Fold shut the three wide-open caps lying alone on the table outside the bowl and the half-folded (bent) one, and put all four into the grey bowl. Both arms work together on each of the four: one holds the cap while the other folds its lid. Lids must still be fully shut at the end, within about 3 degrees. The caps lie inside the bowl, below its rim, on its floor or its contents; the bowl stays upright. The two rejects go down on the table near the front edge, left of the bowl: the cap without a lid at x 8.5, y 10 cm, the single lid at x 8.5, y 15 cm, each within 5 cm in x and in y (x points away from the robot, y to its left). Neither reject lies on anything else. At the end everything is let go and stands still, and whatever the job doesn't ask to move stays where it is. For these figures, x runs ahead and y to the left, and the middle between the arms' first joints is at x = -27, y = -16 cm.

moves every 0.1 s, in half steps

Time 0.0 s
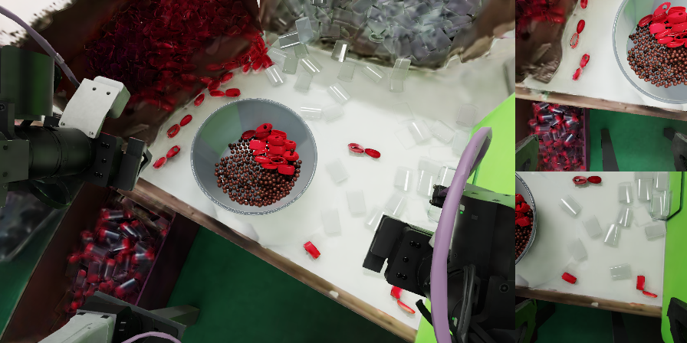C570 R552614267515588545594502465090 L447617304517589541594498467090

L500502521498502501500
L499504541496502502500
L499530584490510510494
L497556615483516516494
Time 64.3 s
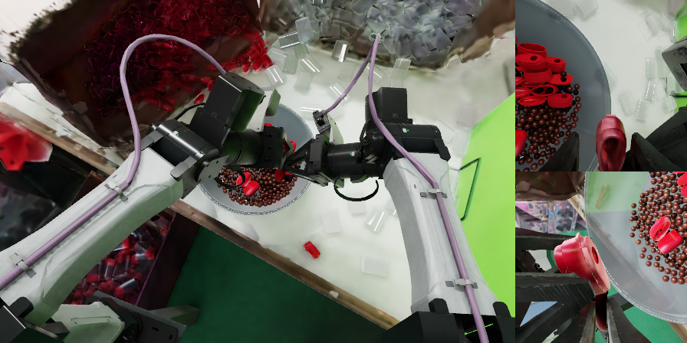C570 R510642305418555513555583498007 L510640315559575531581448473034

L503494501
L503494501
L503494501
L501494502
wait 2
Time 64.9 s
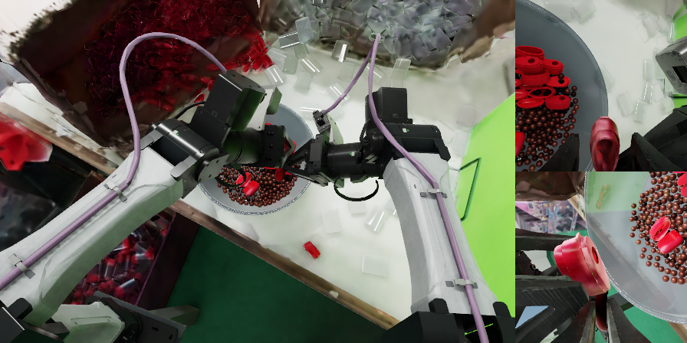C570 R510642305418555513555583498007 L510639315559574531581448472034

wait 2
L497502499498500501494
L499502498498500501494
L499502498498500501489
L499502498500500500489
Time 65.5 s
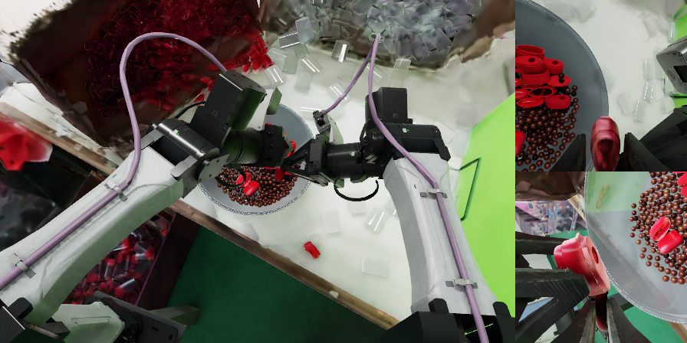C570 R510642305418555513555583498007 L510639315559575531581448472023

L499502498500500500489
L499502498500500500490
L499502498500500500491
L499502498500500500494
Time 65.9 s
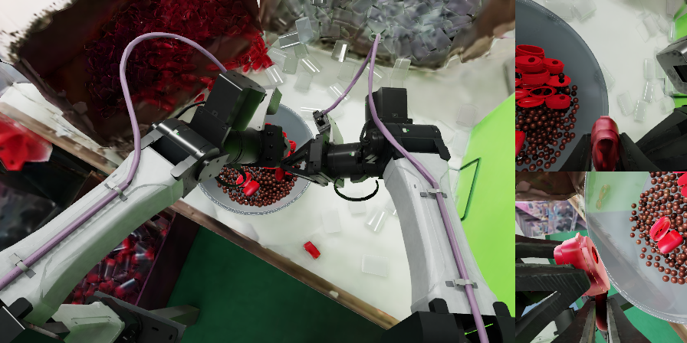C570 R510642305418555513555583498007 L510639315559575531581448472018

L499502498500500500494
L499502498500500500504
L499502498
L500502500
L497502499
R499498498501500502531 L497502499
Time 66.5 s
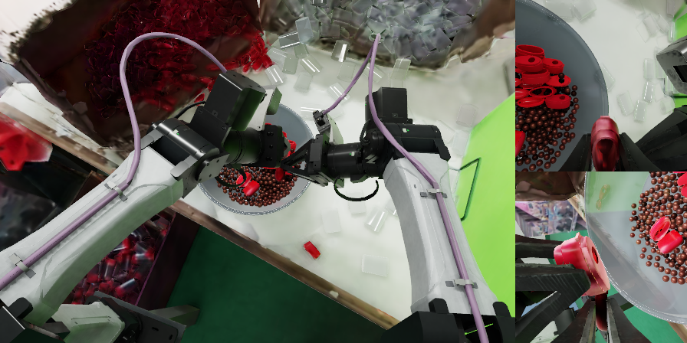C570 R510642305417555513555583498013 L510639315559575531581448472018

R499498498501500502531 L499502498
R502500499500500500520
L504502491
L502502492
L502502492
L502502492
L502502492
R499500498 L502502492
L502502492
R502520490505498502500 L502500492
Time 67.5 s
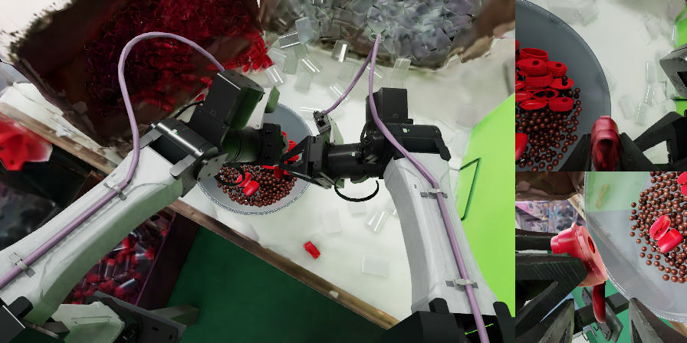C570 R510642305417555513555584498037 L509639316558575532581448473018

R501540481508498502500 L503500494
R515552490520496503500 L503496496
R527544508533494503500 L498492508
R536526538547492502500 L492492515504494500500
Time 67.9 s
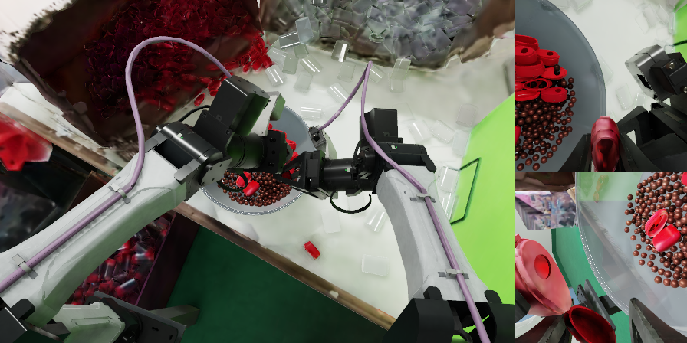C570 R509650303414549513550586505037 L511640312559576528580448471018

R546524557548492502500 L493490517504494500500
R542516571547492502500 L492492515504494500500
R534508581544494502500 L492496511
R529496575538498495500 L494500501
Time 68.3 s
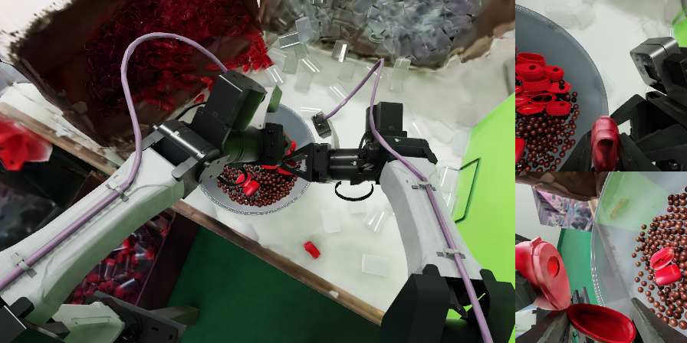C570 R510649310409538515541587527038 L510638317559573535581448472018

R525486564534502491500 L498502488494502501500
R522486545523506488500 L500508479490504503500
R515486533517508489500 L501514472488506504500
R515488528514508488500 L500520470487506505500
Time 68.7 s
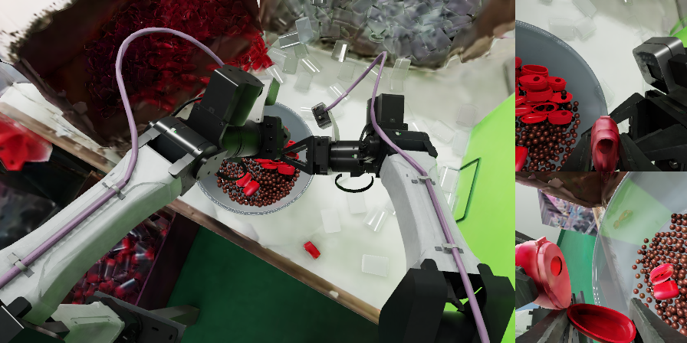C570 R510647313408536516540586532038 L510636319559571537581448472018

R512486527514508488500 L500520470488506504500
R514486526514508488500 L500520470488506504500
R514486526514508488500 L502520470488506502500
R517488527514508488500 L502520470488506502500
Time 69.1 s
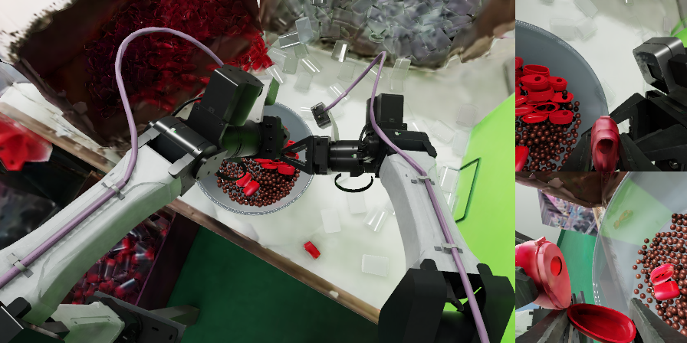C570 R509647313408536516540586532038 L510636319559572538581448472018

R517490527514508488500 L502520470488506502500
R530498531514508488500 L503520471488506502500
R542508537514508488500 L502520470488508502500
R562500531514508488500 L502520470488508502500
R582492527514508488500 L503520471488508504500
R595488522512510489500 L501520472488506504500
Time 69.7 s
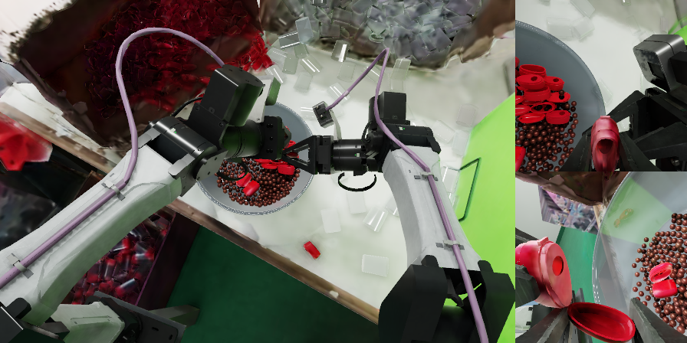C570 R511646313408536515539585535038 L511635319560570537580447471018

R602486518512512489500 L498522474489506506500
R587492519510512490500 L489528474486504508500
R572500521509512491500 L482530478488502511500
R558506524509512491500 L477532483489498513500
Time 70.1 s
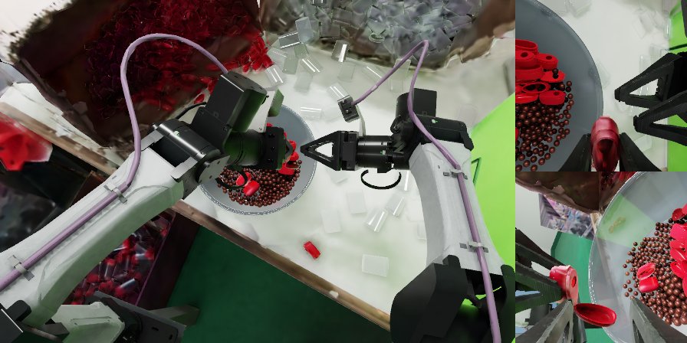C570 R522642315409536521542583537038 L510640312559576526580447473018

R528514510501506493500 L490506512505496504500
R505518502496500493500 L501482536516494496500
R499518498494500494500 L506476542520494494500
R501516497494500494500 L509476538519496492500
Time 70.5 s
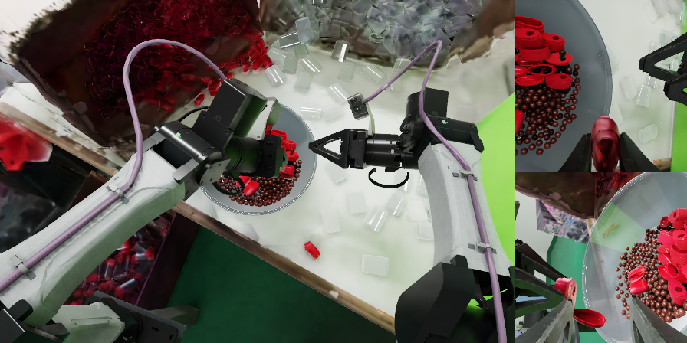C570 R524643316410537523543582538038 L509642310557579524582448475018

R504514498494500494500 L508476536519496492500
R504510498495500496500 L508480532515496494500
R502508499 L506484524511498494500
L505490513507498496500
